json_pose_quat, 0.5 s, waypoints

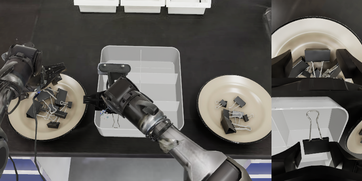R 441 78 91, 44 13 -89, -3 99 13, 50. L 495 298 78, 29 11 -95, 53 -85 6, 69. Camera 3 18 853, 53 1 -84, 2 -100 1
{"right": {"position": [0.441, 0.078, 0.091], "rotation": [0.228, -0.001, 0.971, 0.066], "gripper": 0.050}, "left": {"position": [0.495, 0.298, 0.078], "rotation": [0.015, -0.949, -0.275, -0.156], "gripper": 0.069}}

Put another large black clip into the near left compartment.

{"right": {"position": [0.449, 0.074, 0.059], "rotation": [0.231, 0.001, 0.972, 0.048], "gripper": 0.037}, "left": {"position": [0.499, 0.296, 0.055], "rotation": [0.014, -0.949, -0.276, -0.151]}}
